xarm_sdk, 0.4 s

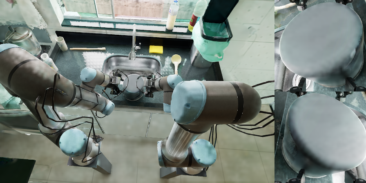R 418 -17 71, 37 48 -80, 91 -3 40, 70. L 417 131 69, 33 -50 -80, -91 3 -40, 70. Camera -167 6 968, 52 2 -85, 7 -100 2
right.set_servo_cartesian([417.7, -16.6, 70.7, 153.2, -26.7, 100.7])
right.set_gripper_position(683)
left.set_servo_cartesian([417.1, 130.8, 69.1, -153.1, -26.5, -104.9])
left.set_gripper_position(678)

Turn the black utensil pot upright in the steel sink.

right.set_servo_cartesian([416.5, -14.1, 75.9, 154.7, -27.6, 100.4])
left.set_servo_cartesian([417.0, 128.9, 74.8, -154.8, -27.3, -104.6])
left.set_gripper_position(675)
